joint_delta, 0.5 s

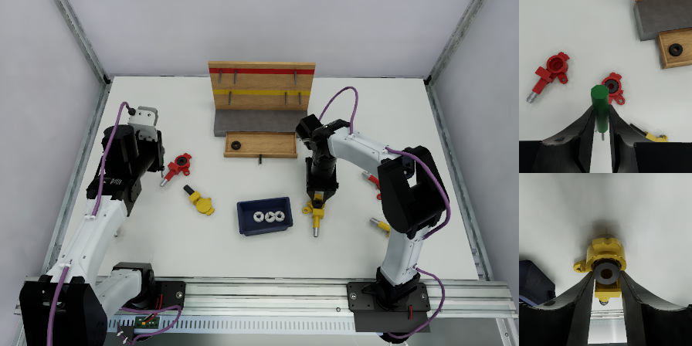R joints 29 108 74 -57 1 32, 260 -146 42, 0 -3 -100, -6 -100 3, 27. L joints -2 58 39 -9 6 3, 330 279 175, 88 -13 -47, -15 -99 -1, 15. Camera -174 16 938, 50 0 -87, 1 -100 0

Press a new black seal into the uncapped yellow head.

R496492520474484490486 L500500500500500500485
